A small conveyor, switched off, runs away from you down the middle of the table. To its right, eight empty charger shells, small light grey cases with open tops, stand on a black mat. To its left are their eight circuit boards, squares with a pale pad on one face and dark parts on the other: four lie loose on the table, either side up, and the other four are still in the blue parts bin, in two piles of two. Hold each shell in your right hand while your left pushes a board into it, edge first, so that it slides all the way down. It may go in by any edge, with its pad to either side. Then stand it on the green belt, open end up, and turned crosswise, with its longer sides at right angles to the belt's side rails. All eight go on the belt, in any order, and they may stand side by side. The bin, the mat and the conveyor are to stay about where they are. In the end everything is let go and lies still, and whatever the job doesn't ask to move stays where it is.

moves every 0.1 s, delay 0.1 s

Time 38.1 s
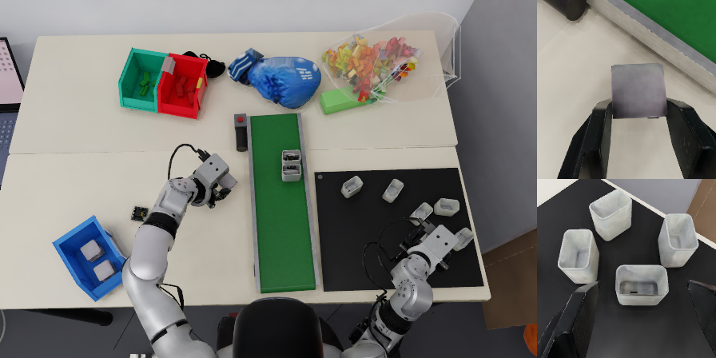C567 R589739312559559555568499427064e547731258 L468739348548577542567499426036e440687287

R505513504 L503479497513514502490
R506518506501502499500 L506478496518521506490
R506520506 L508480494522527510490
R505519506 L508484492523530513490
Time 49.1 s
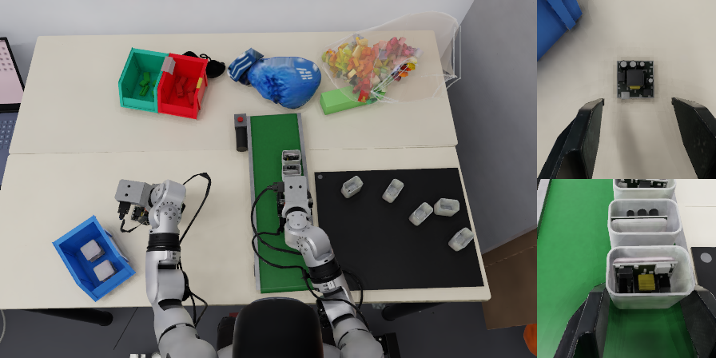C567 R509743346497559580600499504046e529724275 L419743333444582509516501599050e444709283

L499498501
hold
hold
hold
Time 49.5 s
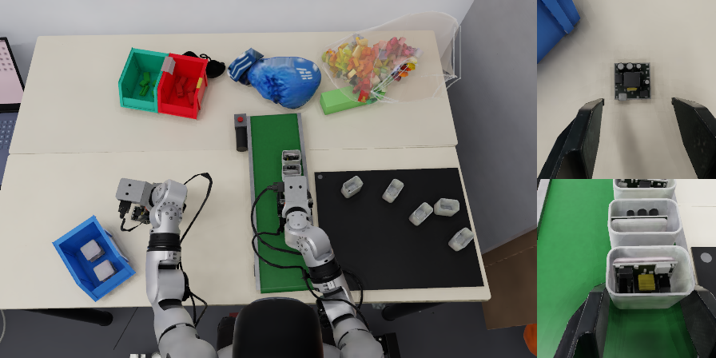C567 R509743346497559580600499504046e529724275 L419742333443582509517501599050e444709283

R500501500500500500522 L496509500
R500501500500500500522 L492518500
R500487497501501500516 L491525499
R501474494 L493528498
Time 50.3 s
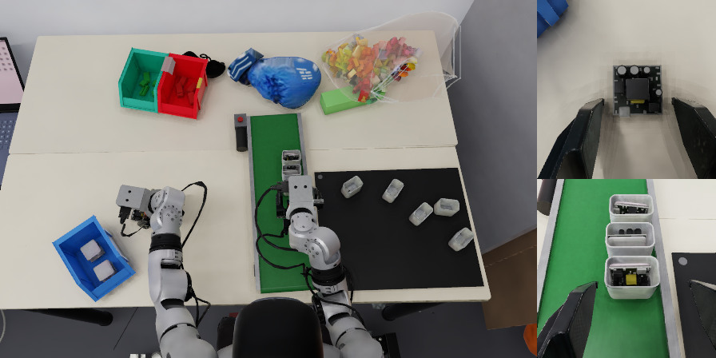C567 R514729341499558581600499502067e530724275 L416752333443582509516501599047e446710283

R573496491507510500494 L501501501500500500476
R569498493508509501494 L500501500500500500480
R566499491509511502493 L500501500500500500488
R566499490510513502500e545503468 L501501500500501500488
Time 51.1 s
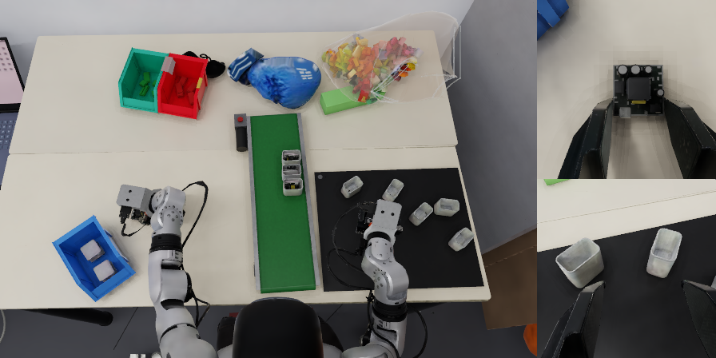C567 R564735330527548583595499470056e554728256 L417749333442581510517500599035e445710283

R575497475510524496494 L504479499
R576497473509525496494 L504481499
R574498470508525495494 L504485499
R572498469508525494500 L503487500
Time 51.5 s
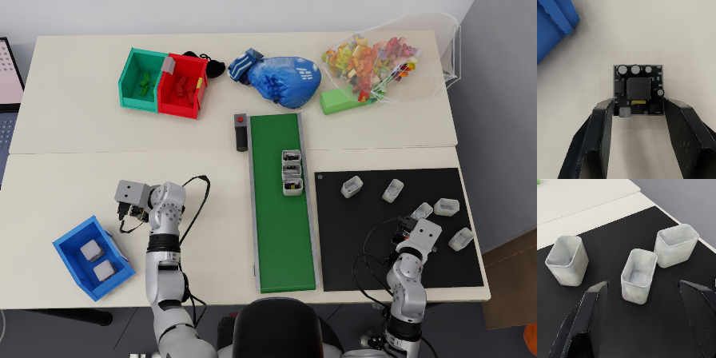C567 R584737322547541578586500448050e556728247 L418744333442581509517501599035e444709283

R560498473507521494500 L502491500
R549499476505518495500 L501495500
R531497485503511497500 L501497501
R518496491502506497500
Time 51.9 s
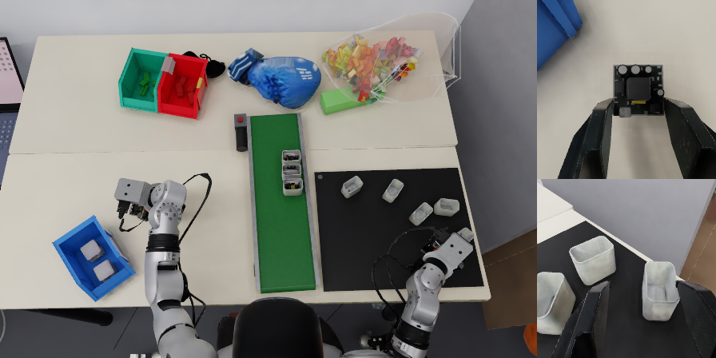C567 R603738314566534567571500430048e557728244 L418741333442581510517501599035e444709283

R510495495501503498500
R508494496501502497500
R507495496
R507495496
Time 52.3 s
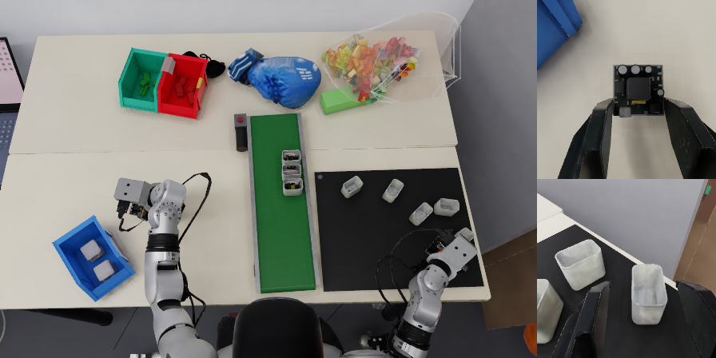C567 R604738314567534566571500429048e557728244 L419741333443581510517500599035e444709283

R506496497
R504497498
R502499499
R501499499
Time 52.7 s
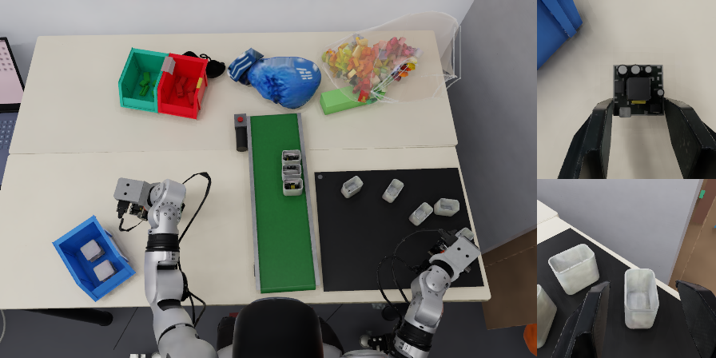C567 R605737313568532566570500428048e557728244 L419741333443581510517500599035e444709283

hold
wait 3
R501508502 L499495500500502501490
R502517504500501501500 L499490500500505502490
R504526505 L505479505499518508490
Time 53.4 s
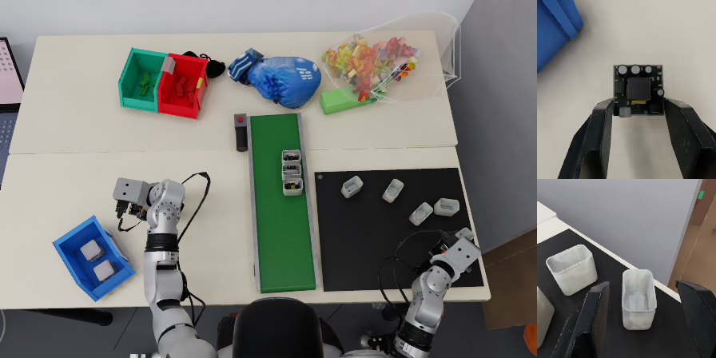C567 R606739313569532565569499428048e557728244 L417739333441580510518501598035e441707282

R502530506 L514472509498530513490e473480490
R502525505 L525479511496540517490
R501520504 L529486512495543520490
R500513504 L526488513498543523490
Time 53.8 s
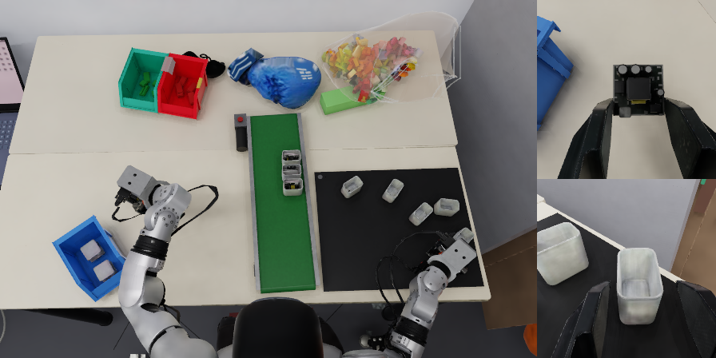C567 R608747314569533564568500427048e555729246 L422729337436569534554509583035e434702279

R498510503 L526489515500543524490e491505489
R497505503500499500487 L526490515503542525490e491506488
R497503502500499500487 L526488515505541525490
R497502503500499500473 L528484514506540526490
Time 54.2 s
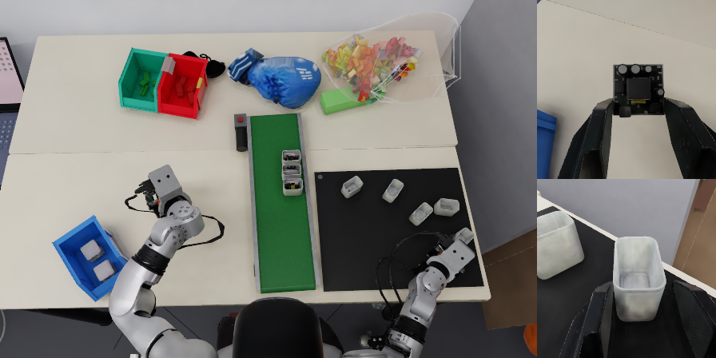C567 R608749314569533564568499427036e555729246 L431725342445549567584529547035e430702275

R497502502500499500479 L531487511505540527490
R497502502500500500487 L534488507503539529490
R497501502500499500487 L535487504502537530490
R496487500500500501487 L538485501500535533490
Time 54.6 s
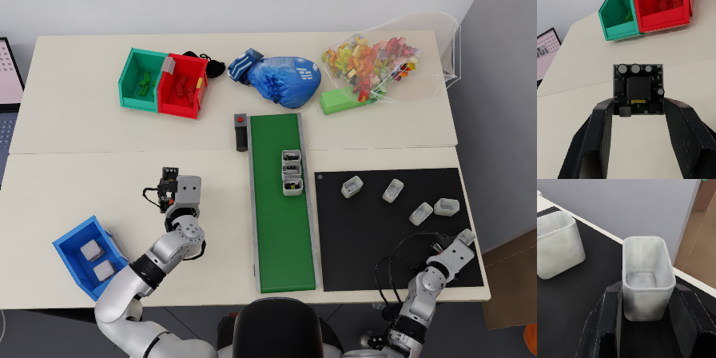C567 R608749315569532565568499427029e555729246 L440721344467533588584553512035e427698272

R495473499 L538483498499534534490
R481456499500493501490 L539483493497531537490
R469448500500488501490 L538485489496529538490
R445460506499476502490 L539485486495526540490
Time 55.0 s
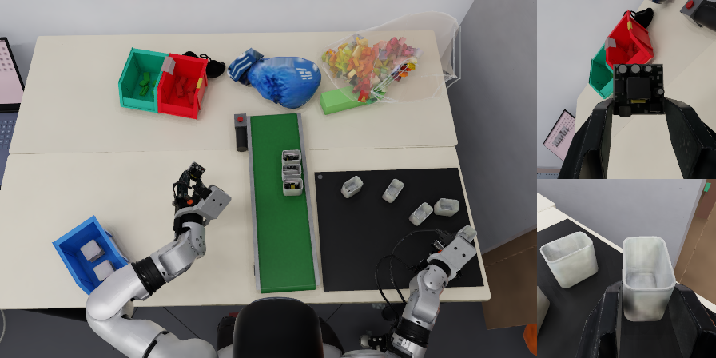C567 R604740315566533567572499430029e557728244 L455714343494526596553582481035e426691273

R429474512499468503490 L536486484494524541490
R420486513498463502490 L535487482494523542490
R416490516497461502490 L533489481493523542490
R416493514496461502490 L530493483494524541490
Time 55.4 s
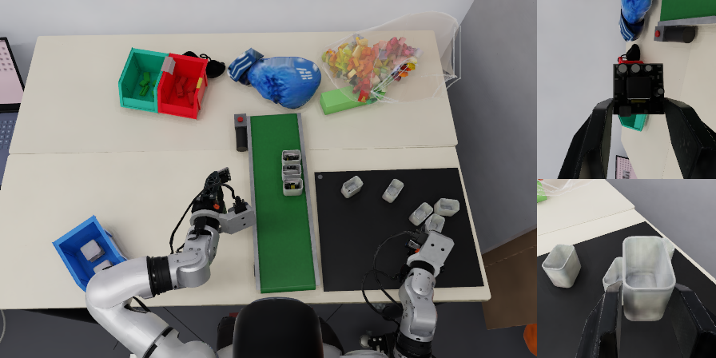C567 R578730319532536588594499466029e559726241 L471705337513534593492594467035e431677277

R416496513496462502490 L528497484495525541490
R415496512496462502490 L525502487496526539490
R416497512496461501490 L525504489498529539490
R416498511495461501490 L521507493500530537490
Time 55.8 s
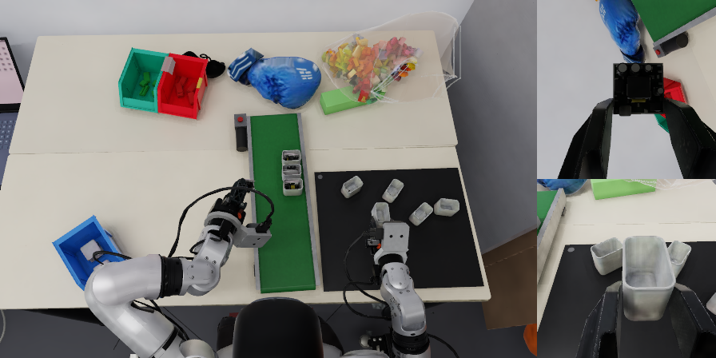C567 R548727325489538592599499512029e562724247 L482701331524545586440577476035e437663276

R418500509494462500490 L519508497502532536490e504487493
R419502508493463500490 L515510500504534534490e501495496
R421504508493463499490 L513509503507536533490
R424504508493464498490 L508510506509535530490
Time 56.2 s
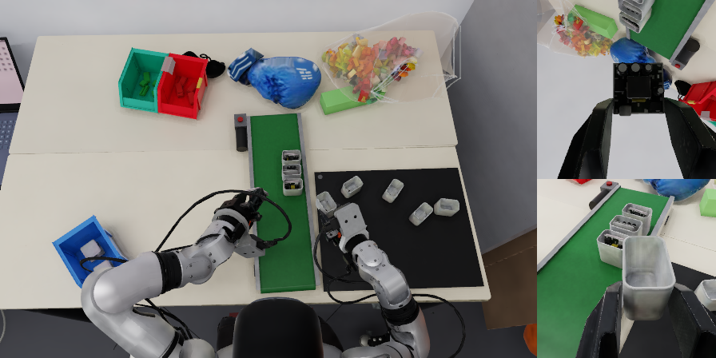C567 R522724328453541578586500552029e562720261 L488703330536553576414551505036e438658274

R428504509495466497490 L504512509509533526490
R441504508496472497490 L501512509508527520490e500507507
R453504507496477498490 L499510510508521515490e498510507
R475503505497488499490 L500504508506512508490
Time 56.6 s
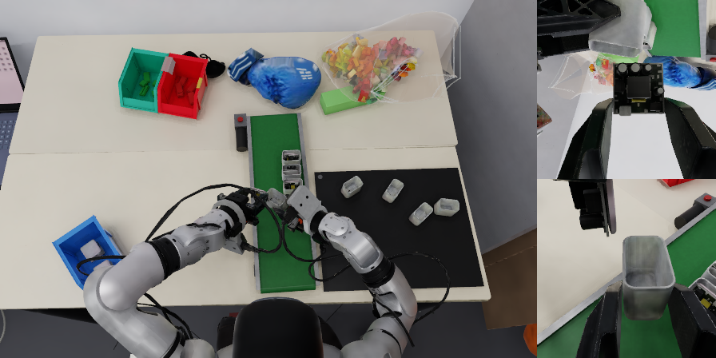C567 R495724331426547548555501584029e556713277 L489709331548560564413522545036e439658275

R490501504499496500490 L502497507505506504490
R498498502 L502497504
R499495503 L501498504
R499494503 L501498504
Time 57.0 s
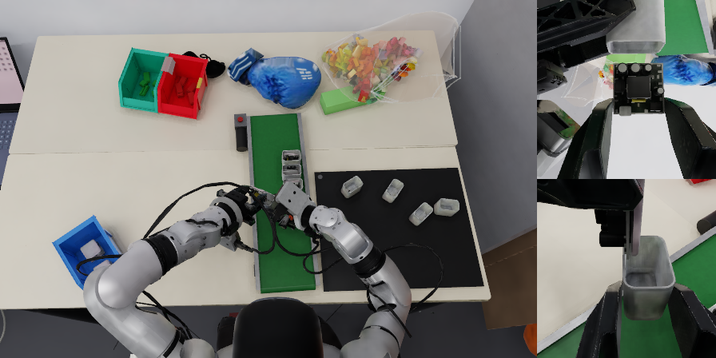C567 R493726331425549544552502586029e553712280 L489709332549559563415518550036e439659275

R499494503 L502498504
R500495503 L501498503
R500495502 L500499502
R499496501
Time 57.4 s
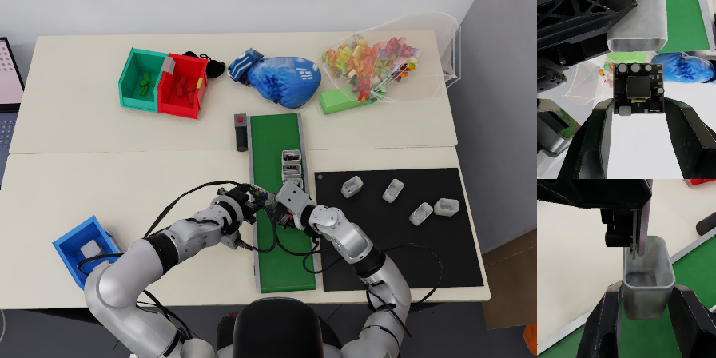C567 R493725332425548545552502585029e553712280 L489708332550559564415517550036e439659276

R499497501
R499499500
hold
hold
